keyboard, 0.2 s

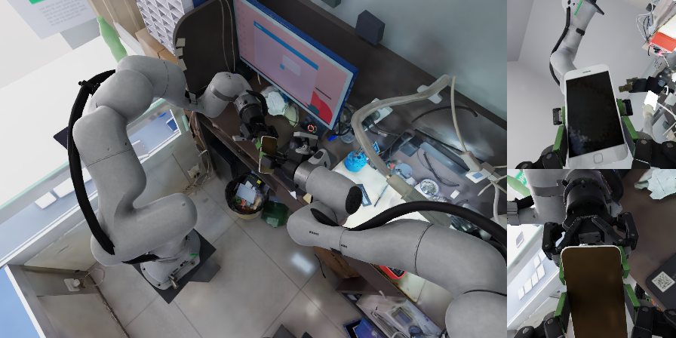R 54 786 408, -57 52 64, 80 53 28, 68. L 50 779 433, 37 -7 -93, 80 54 27, 69. Camera 1176, 0 91 41, 100 0 0

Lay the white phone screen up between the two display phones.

R> x35 L> f1 w1 x41
